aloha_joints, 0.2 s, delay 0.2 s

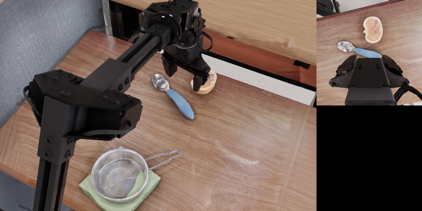R joints 1 34 -20 -1 70 12, 445 7 87, 7 -4 -100, -20 -98 3, 55. Camera 18 -152 607, 53 27 -81, 45 -89 0
[0.014, 0.592, -0.355, -0.013, 1.217, 0.218, 0.99]

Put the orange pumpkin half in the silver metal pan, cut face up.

[-0.028, 0.778, -0.663, 0.008, 1.336, 0.057, 1.00]
